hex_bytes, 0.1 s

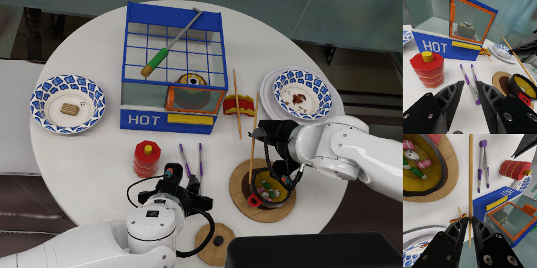R 265 734 472, -43 78 46, -87 -50 3, 3. L 112 776 377, 25 53 81, 95 -28 -12, 21. Camera 856, 16 83 53, 98 -19 0

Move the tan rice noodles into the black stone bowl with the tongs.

7377C084D83D8267D1FFF7F783385188781581AB09
